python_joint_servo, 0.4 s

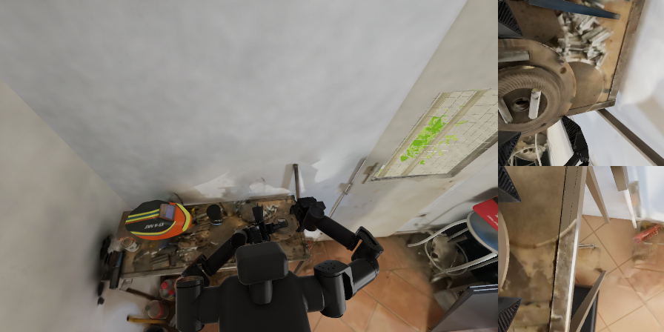R joints -39 -57 51 -112 -162 -37 -82, 412 -264 38, -3 15 -99, -99 -13 1, 103. L joints -26 15 -52 -109 95 29 59, 403 -156 76, 44 -55 -71, -15 -82 55, 103. Camera -84 25 1250, 63 -4 -78, -9 -100 -3
right.servo_j([-0.683, -0.990, 0.898, -1.947, -2.820, -0.639, -1.425])
right.gripper.move(0.103)
left.servo_j([-0.451, 0.264, -0.900, -1.897, 1.650, 0.501, 1.034])
left.gripper.move(0.103)

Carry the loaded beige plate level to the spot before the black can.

right.servo_j([-0.710, -0.921, 0.958, -2.061, -2.805, -0.756, -1.440])
left.servo_j([-0.404, 0.376, -0.885, -2.057, 1.737, 0.439, 1.066])
